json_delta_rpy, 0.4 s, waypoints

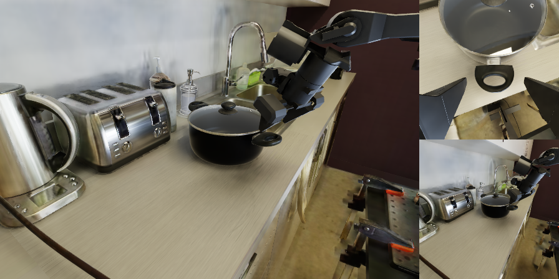R 444 80 154, 45 -16 -88, -33 -94 0, 86. Camera 281 609 376, 50 -74 -45, -83 -56 1

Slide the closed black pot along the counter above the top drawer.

{"arm": {"position": {"x": 1.4, "y": -1.8, "z": -39.4}, "rotation": {"roll": 0.3, "pitch": -0.1, "yaw": 0.0}}}
